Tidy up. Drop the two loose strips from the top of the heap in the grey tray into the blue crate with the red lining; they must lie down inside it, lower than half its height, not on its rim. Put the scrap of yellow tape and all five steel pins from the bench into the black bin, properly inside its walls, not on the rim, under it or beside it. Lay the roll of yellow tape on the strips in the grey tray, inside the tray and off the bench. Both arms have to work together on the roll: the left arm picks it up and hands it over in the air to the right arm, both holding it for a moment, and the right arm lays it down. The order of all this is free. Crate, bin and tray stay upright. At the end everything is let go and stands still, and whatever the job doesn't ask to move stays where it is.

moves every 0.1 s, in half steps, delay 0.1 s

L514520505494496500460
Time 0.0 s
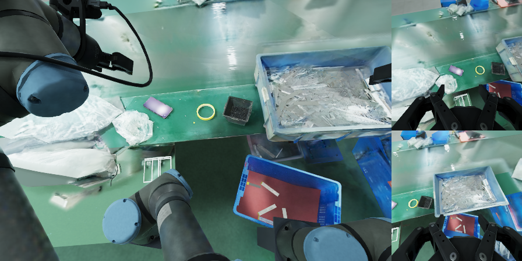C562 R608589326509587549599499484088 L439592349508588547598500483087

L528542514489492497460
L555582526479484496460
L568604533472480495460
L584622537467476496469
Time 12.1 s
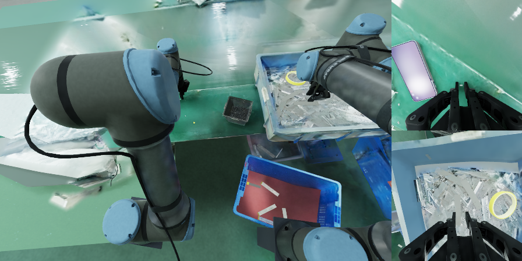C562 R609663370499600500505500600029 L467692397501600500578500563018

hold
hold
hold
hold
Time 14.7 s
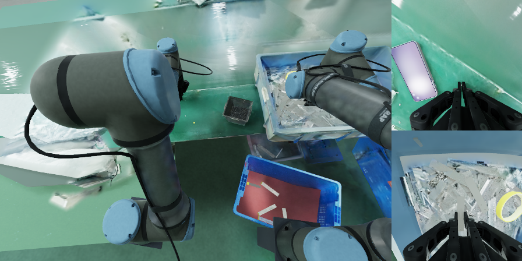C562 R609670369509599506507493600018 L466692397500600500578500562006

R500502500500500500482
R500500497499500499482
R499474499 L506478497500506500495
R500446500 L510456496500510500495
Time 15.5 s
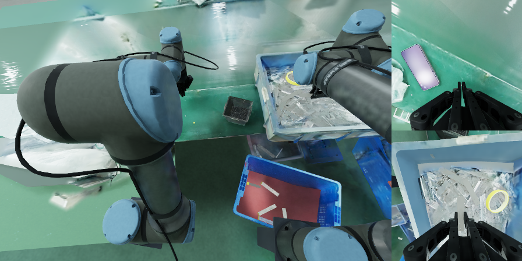C562 R609654368508600505504494600018 L473678394500600499587500550006

R516452392496488504490 L631464452500540500495
R518476364497488503490 L632472450501538499495
R523498341497488503490 L635482450501536499495
R522502343497488503490 L637480449501534499495
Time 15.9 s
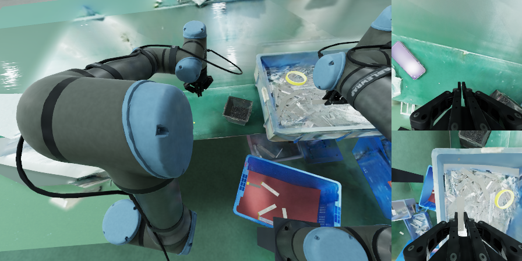C562 R612645349506600504497496600018 L496671386500600499596500528006

R522504343496488504490 L638486450500536500495
R521504344497488506490 L637496449500536500495
R521508344499488504490 L631508452500536500495
R522512346499488504490 L625518452500534500495
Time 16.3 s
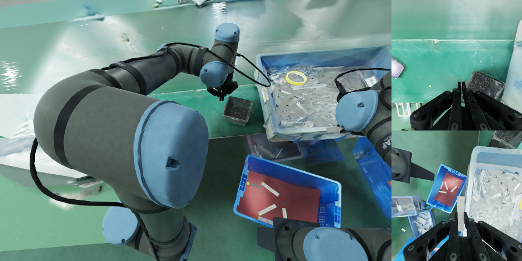C562 R616646321503600502489498599018 L520669377500600500600500506006

R521524350497488503490 L596520465500526500495
R521532353496488504490 L570516474500518500495
R516534387497490503490 L531508488501508501495
R512526416499494501490 L514502494
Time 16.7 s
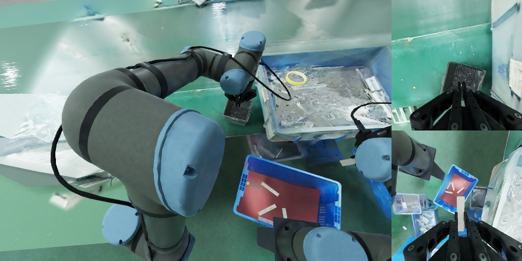C562 R619650294501600500481500598018 L536672371500600499600500491006

R505514463
R501506482
hold
hold
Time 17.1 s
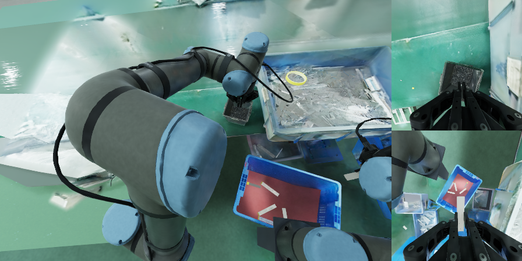C562 R620653287500600500480500598018 L537672370500600500599500490006

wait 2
R500500500500500500514 L499530504
R500500500500500500510 L496560507
R500500500500500500510 L497574506
L497562503
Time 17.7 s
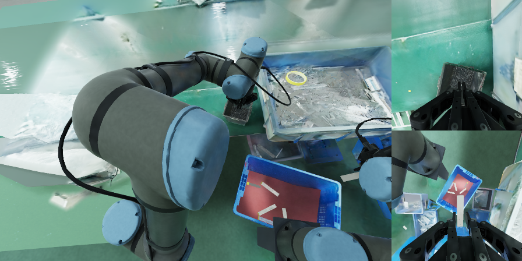C562 R620653287500600500480500598028 L537678371500600500599500490006

L499536501499500499514
L497522500499500499512
L499508499500500500512
L499506499
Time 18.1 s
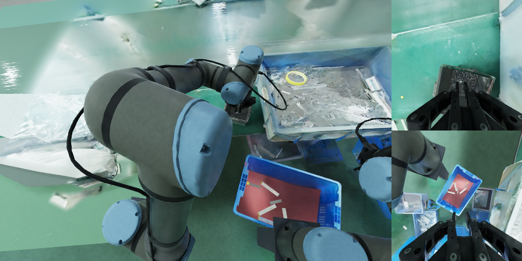C562 R620653287500600500480500598028 L537685371500600500599500490017

hold
hold
hold
hold
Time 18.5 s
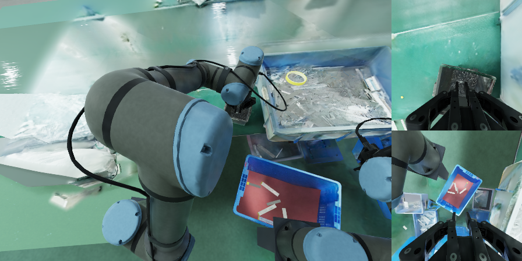C562 R620653287500600500480500598028 L537685371500600500599500490018

hold
R495498523500498500500 L500474500
R488496547500496500500 L500448500
R479490594500492500500 L489412500
R472488621500490500500 L477398500
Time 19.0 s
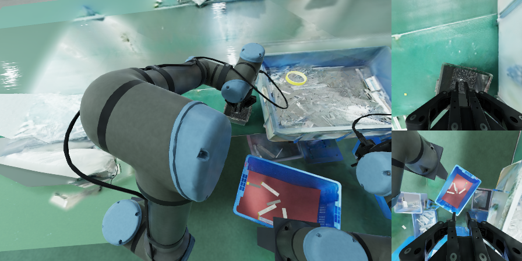C562 R619652292500600500478500598028 L536680371499600500599501490018

R465486642500488500500 L436422494501514499500
R464488643500490500500 L402454488501524499500
R464488646500490500500 L365490480500534500500
R465488645500490500500 L355500479500532500500
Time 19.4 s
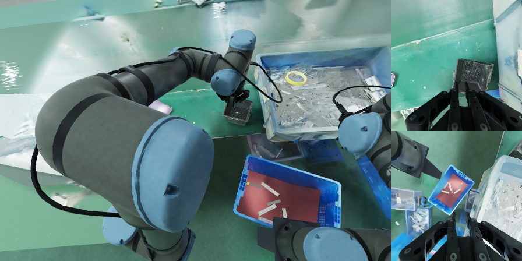C562 R613650316500600500472500596028 L524669369500600500598500480018

R465486645500488500500 L348508478500534500500
R465486645500488500500 L348508478501532499500
R464488646500488500500 L348506478500534500500
R464488646500488500500 L348508478500532500500
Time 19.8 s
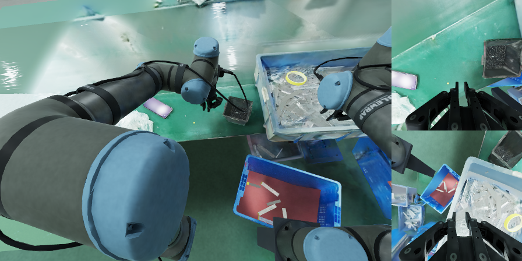C562 R607648342500600500465500594028 L497670365500600499592500460018

R464504643500488500500 L348508478500534500500
R465520642500488500500 L348510478503532500500
R469558623500488500500 L351514478503534500500
R473578611500488500500 L350520479501534501500
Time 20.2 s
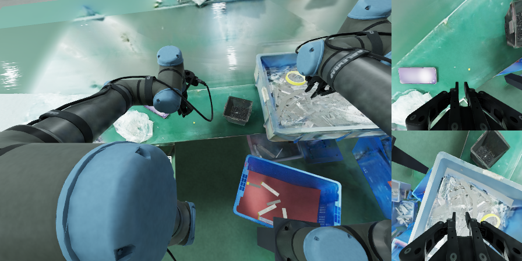C562 R600649368500600500458500591028 L470673361500600499582500442018

R483578572500490500500 L363542481500534500500
R486560551500494500500 L372562482500534500500
R495530520 L411564486500526500500
R496514510 L439554491500518500500
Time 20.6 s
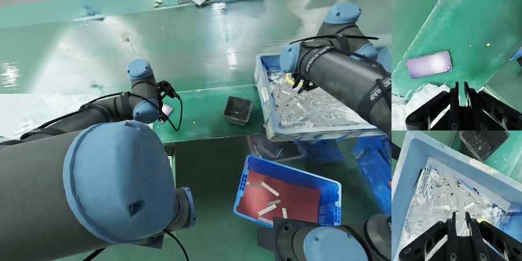C562 R597661380500600500454501589028 L446681357500600500568500426018

L476528496500508500500
L489512497
hold
hold
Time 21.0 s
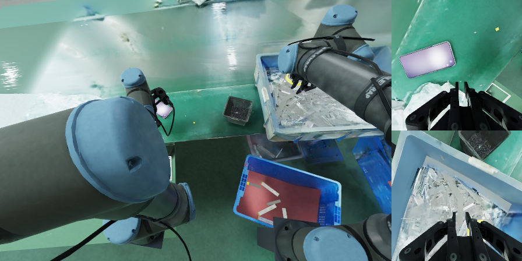C562 R597662381500600499453501588028 L441686356500600500563500423018

R497514500500502497500 L501510504500496500500
R493528499497506494500 L503522506500492500500
R493542496497506494500 L503530506500492500500
R494542497499504496500 L501526501
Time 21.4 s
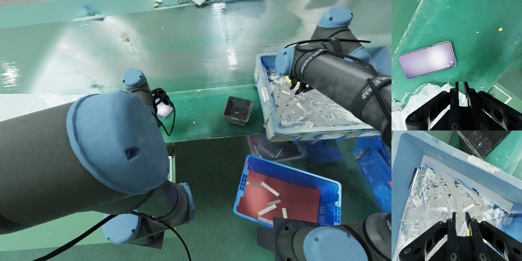C562 R596665381502600499455502589028 L441688357500600500565500424018

R497534497 L500516500
R499526499 L500512500
R501516499 L500506500
R501514499 L500506500
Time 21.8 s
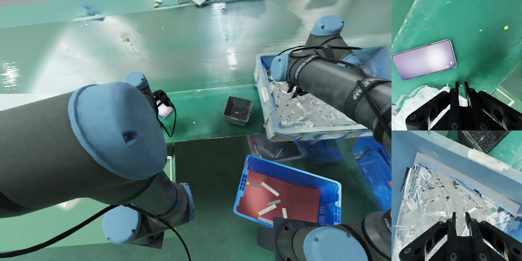C562 R596670381504600499456502590028 L441691357500600500566500425018

R501508499
R500506497
R500504497
R500502497
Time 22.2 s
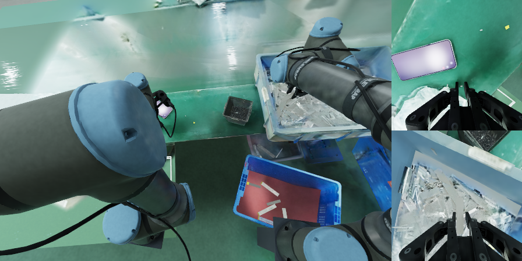C562 R596671381504600499456502590028 L441692357500600500566500425018

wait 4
R501502499496500499500 L501500499
R501502499494500497500 L501498499
R501502499491500497500
R500502500494502497500
L501498501500500500483
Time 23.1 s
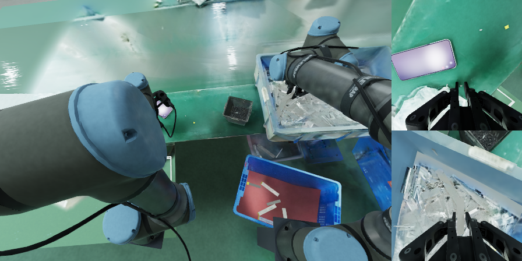C562 R596671380505600496456506590028 L441692357500600499566500425018

L501498501500500500483
L500498503500500500483
hold
hold
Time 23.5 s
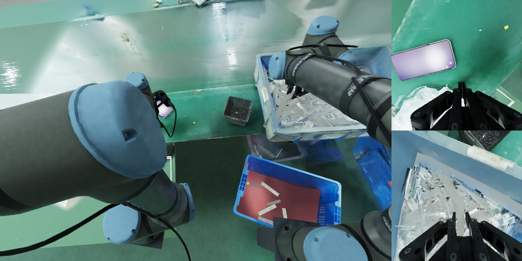C562 R596671380505600495457507590028 L441692357500600499566499425004

hold
R500502500500500500472
R500502500500500500472
R500502500500500500474
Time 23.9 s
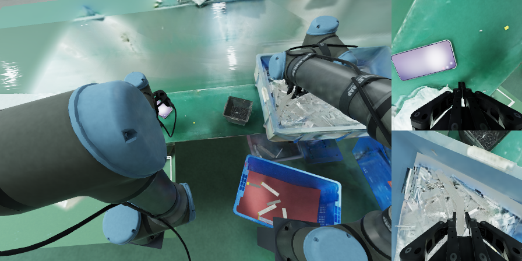C562 R596671381505600495457507590023 L441691357500600499566500425004

R500500497499500499482
R500500500500500500482
R500498500500500500483
hold
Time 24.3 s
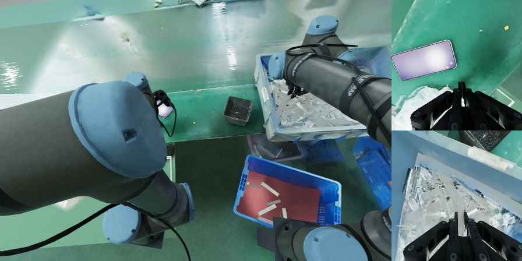C562 R596671380506600495457507590018 L441691357500600499566500425004

R500472500 L506476500
R500446500 L511450500
R500400500 L544412507501498501497
R500374503 L572396509501496501497
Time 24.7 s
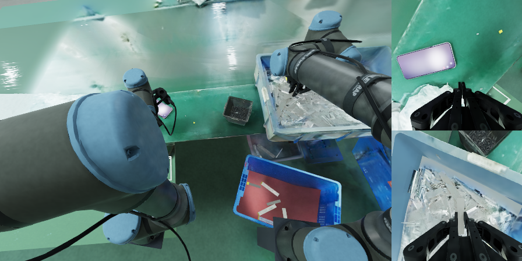C562 R596665380506600494457508590018 L442686357500600499566499425004

R507380473 L613414516
R515406445503500503490 L633446515500496500497
R528450394 L653476518
R535472369504500504490 L653484518500494500497
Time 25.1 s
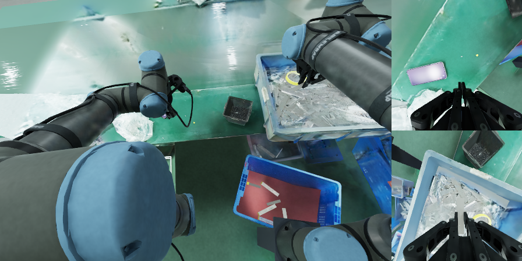C562 R597647374505600495457507590018 L462673360500600500568500427004

R541494350 L654490519
R539498351 L654490519500494500497
R541502350503500503490 L656490518
R541502350 L656488518500496500497
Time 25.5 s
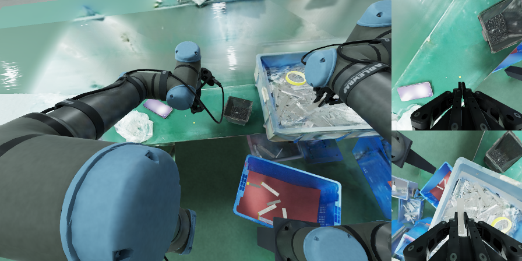C562 R604645347504600496457505590018 L490670363500600500570500429004

R541502350504500504490 L656494518
R541502350 L656496518500496500497
R541506350 L652510516
R541510350503500503490 L649518517500494500497
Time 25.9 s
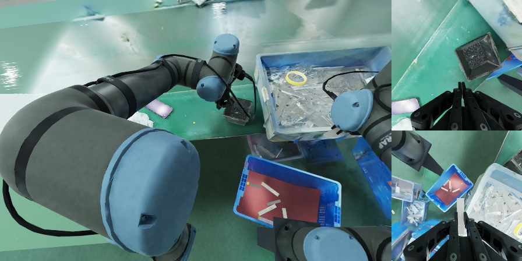C562 R612646320502600498457503590018 L518669367500600500572500430004

R539522354 L615524511
R538530358503498503490 L584520509
R527530392 L537512502
R520524422503500503490 L517506500
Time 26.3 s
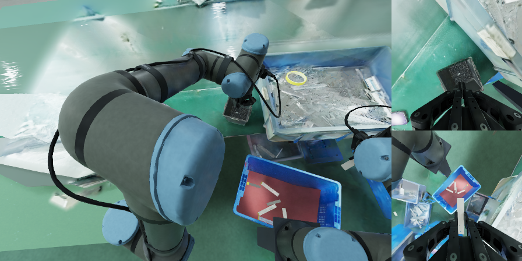C562 R619650294501600499456501590018 L537672369500600500573500432004

R509512465
R504504484
hold
hold
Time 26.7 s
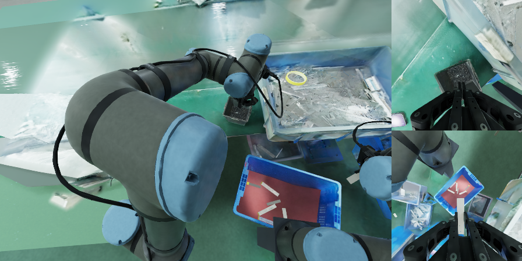C562 R620653287500600500457500590018 L538673369500600500573500432004

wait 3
R500498500500500500514 L503528500
R500500500500500500511 L506558500
R500500500500500500511 L504572499
L501564499
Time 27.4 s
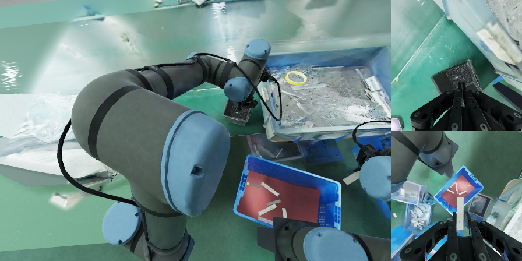C562 R620653287499600500457500590028 L539678369500600500573500432004

L500540500499500501514
L500524500499500501514
L500508500500500500514
L500504500
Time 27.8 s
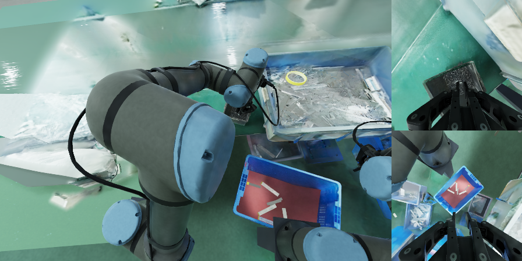C562 R620653287500600500457500590029 L539685369500600500573500432016

L499504499
hold
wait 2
L500476500
L500454500
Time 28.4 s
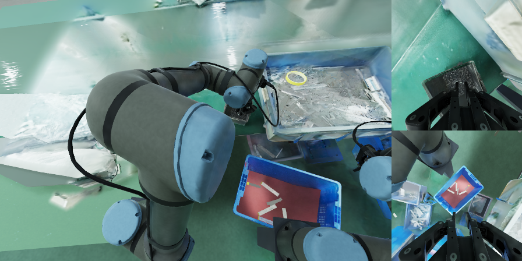C562 R620653287500600500457500590029 L539685369500600500573500432018

L490418502
L482404502
L445420499500504500500
L415452498500510500500
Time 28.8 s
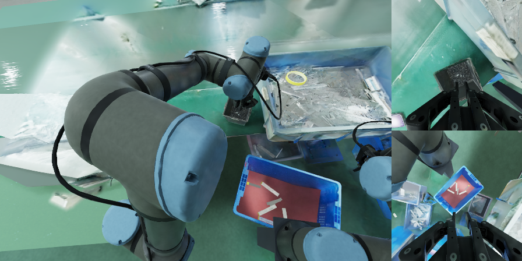C562 R620653287500600500457500590029 L536672369500600500573500431018

L378488496500514500500
L364500496500514500500
L354510495500514500500
L354510495500514500500
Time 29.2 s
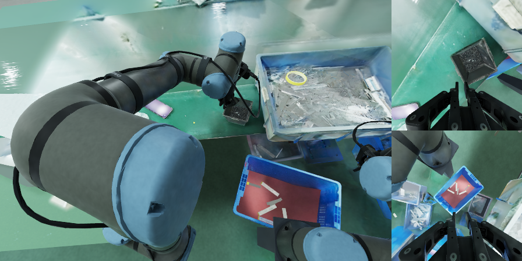C562 R620653287500600500457500590029 L515669368500600500567500426018

L354510495500514500500
L354508495500514500500
L353510493500516500500
L354510492500516500500
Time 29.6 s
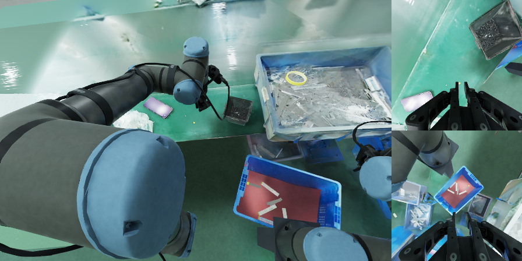C562 R620653287499600500457500590029 L489671367500600499560500420018

L353510493500514500500
L354510495500514500500
L356518496501514501500
L358526493501516501500
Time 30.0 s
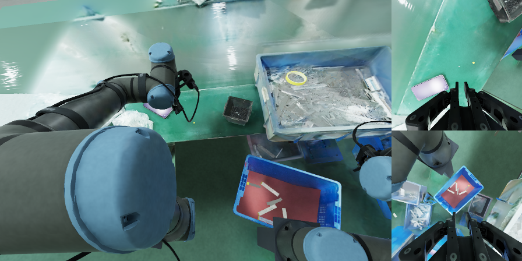C562 R620653287499600500457500590029 L463673366500600499552499415018

L371546495500514500500
L380562494500514500500
L417562497500510500500
L443552495500508500500
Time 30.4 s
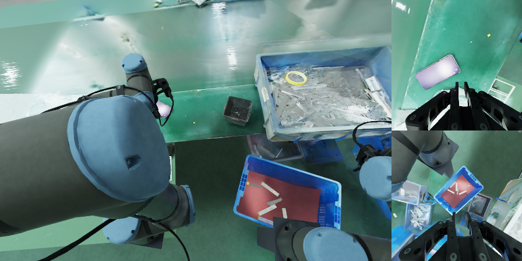C562 R620653287499600500457500590029 L440681365500600500545500411018

L477528497
L490514499
hold
hold
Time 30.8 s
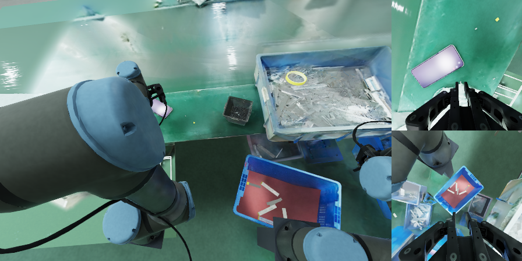C562 R620653287499600500457500590029 L435686364500600500542500409018

L500514500500504500500
L501526501500506500500
L501532501
L501526501
L501518499
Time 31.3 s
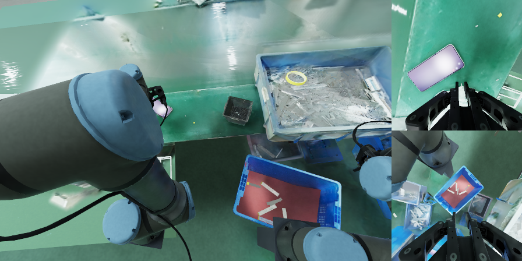C562 R620653287499600500457500590029 L435689365500600500540500408018

L501514499
L501508499
L500508500
L501504499
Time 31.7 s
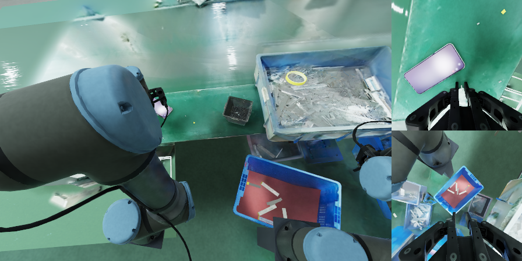C562 R620653287499600500457500590029 L435691365500600500540500408018

hold
hold
hold
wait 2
L501500499500500500483
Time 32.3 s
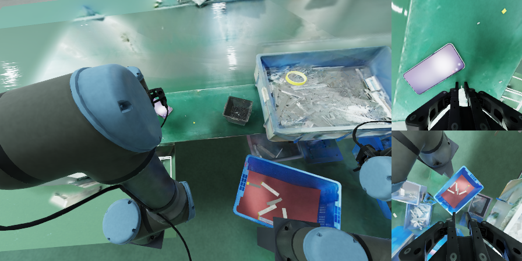C562 R620653287499600500457500590029 L435692365500600500540500408018

L501500499500500500483
L501500499500500500483
L500496500
L500500500
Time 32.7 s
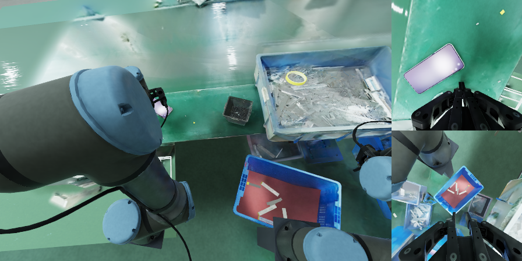C562 R620653287499600500457500590029 L436691365500600500540500408001

hold
hold
L504476501500498500499
L510454501500496500499
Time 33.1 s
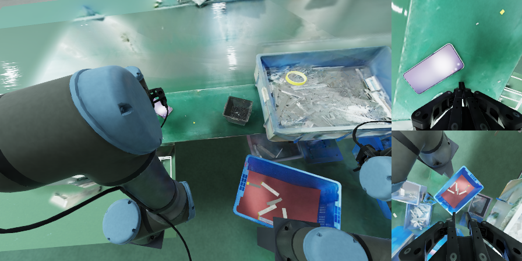C562 R620653287499600500457500590029 L436691364500600500540500408001

L535416501500490500499
L557400502500486500499
L598410503500484500499
L619440504500484500499
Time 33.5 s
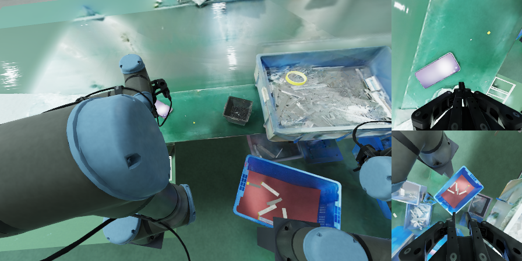C562 R620653287499600500457500590029 L443677365500600499546499411001

L641470504500484500499
L641480504501484501499
L646488502500486500499
L644492501500486500499
